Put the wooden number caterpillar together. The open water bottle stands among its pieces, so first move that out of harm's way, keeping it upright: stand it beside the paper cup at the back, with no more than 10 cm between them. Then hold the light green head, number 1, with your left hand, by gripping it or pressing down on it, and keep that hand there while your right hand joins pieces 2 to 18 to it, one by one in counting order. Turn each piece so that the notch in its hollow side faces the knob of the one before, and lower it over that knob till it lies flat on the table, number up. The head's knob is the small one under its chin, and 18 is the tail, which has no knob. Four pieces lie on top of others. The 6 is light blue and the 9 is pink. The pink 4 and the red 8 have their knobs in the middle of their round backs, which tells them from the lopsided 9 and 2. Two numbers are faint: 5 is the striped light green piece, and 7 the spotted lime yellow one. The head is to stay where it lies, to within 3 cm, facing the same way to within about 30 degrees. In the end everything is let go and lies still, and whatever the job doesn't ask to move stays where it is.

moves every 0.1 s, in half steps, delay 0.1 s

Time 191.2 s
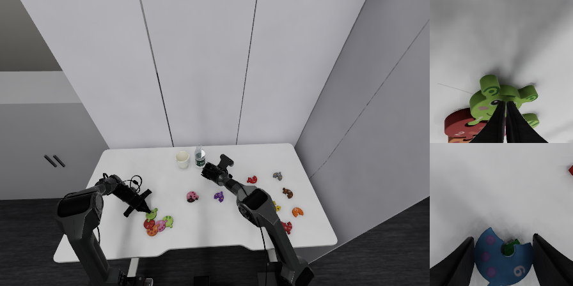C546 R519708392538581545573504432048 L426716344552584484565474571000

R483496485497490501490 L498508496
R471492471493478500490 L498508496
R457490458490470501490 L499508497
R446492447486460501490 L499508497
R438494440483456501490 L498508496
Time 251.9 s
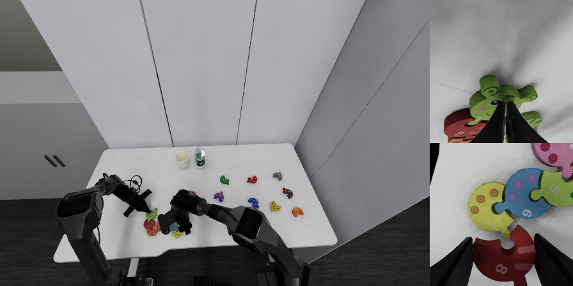C546 R466709326488599498456497590051 L426716344552584484565473571000

R501508498 L498508496
R500506500 L498508496
R500504500 L498508496
L498508496
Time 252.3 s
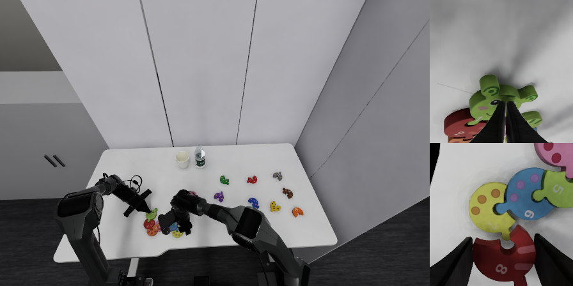C546 R466710326489599497455498589051 L426716344552584484565473571000

L498508496
L498508496
L498508496
R502500504 L498508496
R504502505499504502490 L498508496
R506506506 L498508496
R506512506500506500490 L498508496
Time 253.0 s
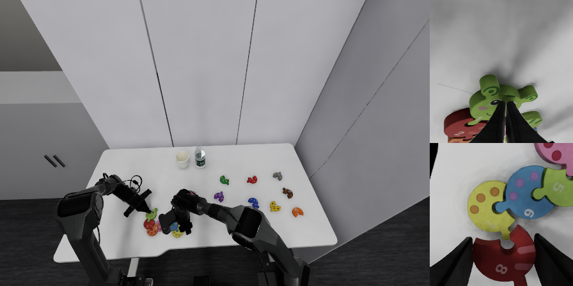C546 R466711326489599496456498590051 L426716344552584484565473571000

R505514503 L498508496
R503516502 L498508496
R503516502 L498508496
R503512502 L498508496
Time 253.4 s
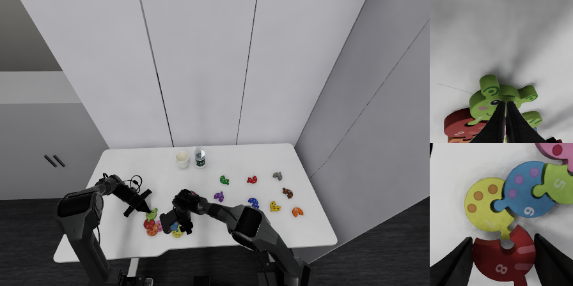C546 R467712327488599496457498590051 L426716344552584484565473571000

R502508501 L498508496
R502506501 L498508496
R502504501 L498508496
R502504501 L498508496
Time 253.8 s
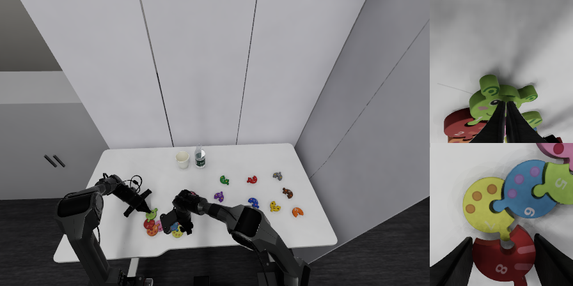C546 R467713327488599496457498590051 L426716344552584484565473571000

L498508496
L498508496
L498508496
L498508496
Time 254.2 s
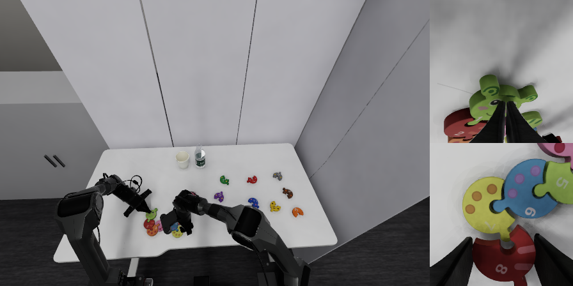C546 R467713327488599496458498591051 L426716344552584484565473571000

L498508496
R502502501 L498508496
L498508496
R503504502 L498508496
R501504503 L498508496
R501506503 L498508496
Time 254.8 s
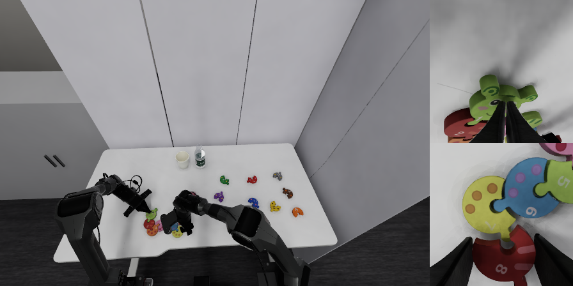C546 R467714327488599496458499591051 L426716344552584484565473571000

R502506501 L498508496
R500506500 L498508496
R500508500 L498508496
R500506500 L498508496
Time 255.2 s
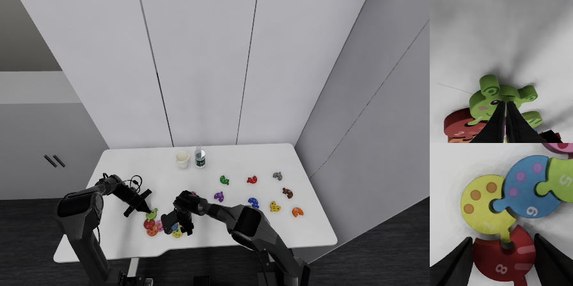C546 R467715327488599496458499591051 L426716344552584484565473571000

R500506500 L498508496
R500504500 L498508496
R500504500 L498508496
R500506500 L498508496
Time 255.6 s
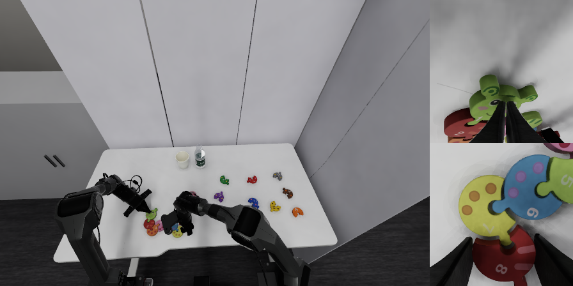C546 R467716327488599496458498591051 L426716344552584484565473571000

R500506500 L498508496
R500508500 L498508496
R500508500 L498508496
R500506500 L498508496
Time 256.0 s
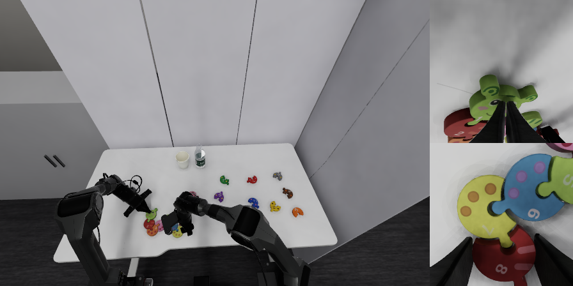C546 R467717327488599496458498591051 L426716344552584484565473571000

L498508496
L498508496
L498508496
L498508496
L498508496
L498508496
L498508496
R500500500498500503490 L498508496
R500502500497500505490 L498508496
R500502500493500508490 L498508496
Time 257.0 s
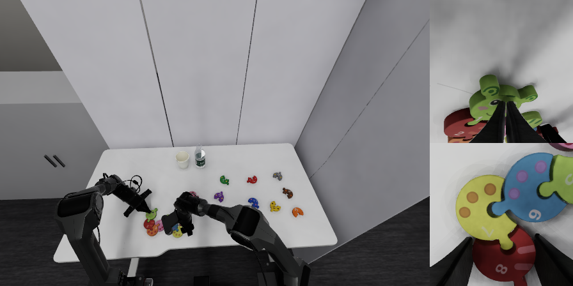C546 R467718327488599496458499591051 L426716344552584484565473571000

R500502500492500509490 L498508496
R500500500494500506514 L498508496
R500500500498500503507 L498508496
L498508496
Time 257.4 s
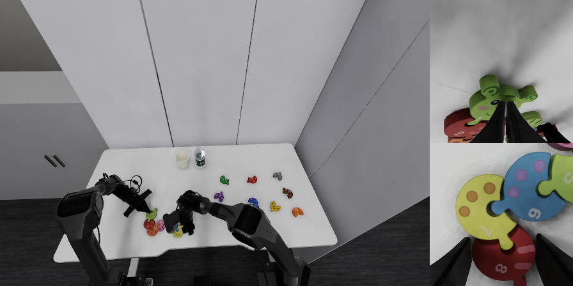C546 R467718328484599493459500591054 L426716344552584484565473571000

L498508496
R497496498 L498508496
R497496498 L498508496
R497496498 L498508496
R497490498 L498508496
R498482499501500503500 L498508496
R498466499503500507500 L498508496
R499452497505500508500 L498508496
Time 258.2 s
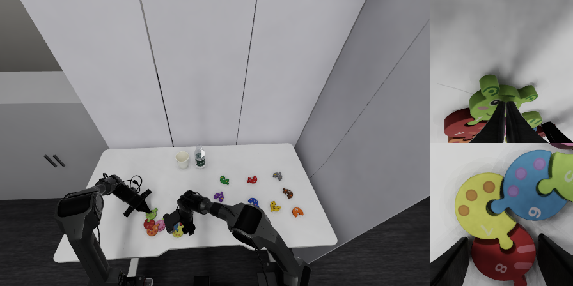C546 R468717328484598493459500591058 L426716344552584484565473571000

R501458505505506508508 L498508496
R502470513501514505508 L498508496
R507478523501528503505 L498508496
R509476531501540503500 L498508496
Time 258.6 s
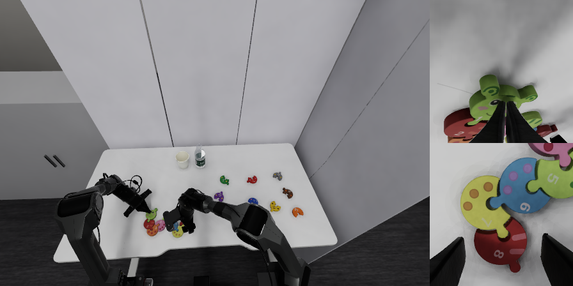C546 R467712328480598495460497591065 L426716344552584484565473571000

R510472538502546504500 L498508496
R512472542502548504500 L498508496
R512474547504548505500 L498508496
R512476549503550507500 L498508496
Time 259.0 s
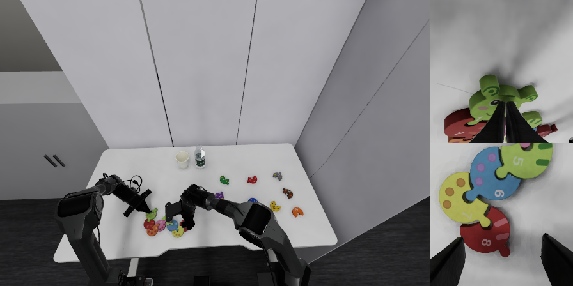C546 R469709333478598500484497599065 L426716344552584484565473571000

R511480548503550507500 L498508496
R512482549501550505500 L498508496
R511488551501548505500 L498508496
R510488553501548505500 L498508496
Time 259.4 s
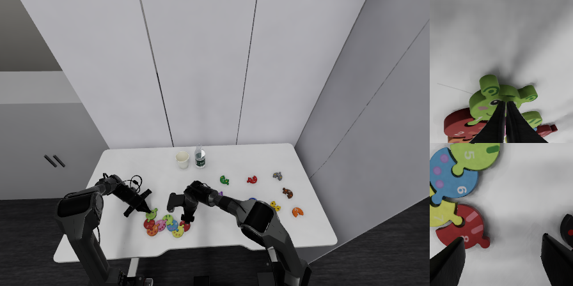C546 R471707340477597505511497599065 L426716344552584484565473571000

R508488553503548507500 L498508496
R508490553503548507500 L498508496
R508496553501548505500 L498508496
R508500553501548505500 L498508496
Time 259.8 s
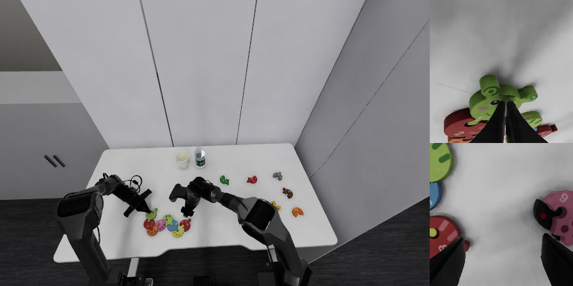C546 R473706347477597511536498593065 L426716344552584484565473571000

R508500553501548505500 L498508496
R508500549501542505500 L498508496
R506500541503534507500 L498508496
R505498535504528505500 L498508496
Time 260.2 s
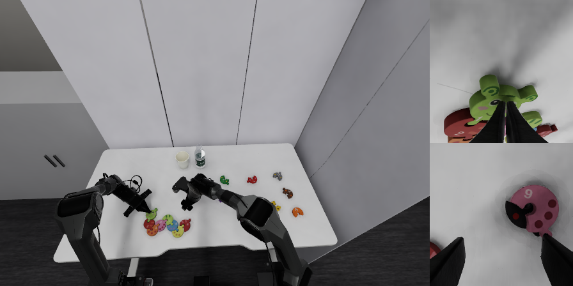C546 R474707354478596516558500582065 L426716344552584484565473571000

R502498532504524505500 L498508496
R503500530502522504500 L498508496
R502498527502520504500 L498508496
R502498527502520504500 L498508496
